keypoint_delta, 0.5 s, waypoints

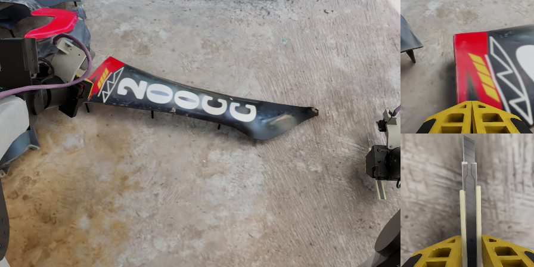R 441 824 319, -2 96 27, 100 2 -1, 15. L -177 774 462, 44 68 59, 83 -6 -55, 0. Camera 856, 7 91 42, 100 -8 0

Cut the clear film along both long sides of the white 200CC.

R494448497520499509490498509 L500516492491516488491517487
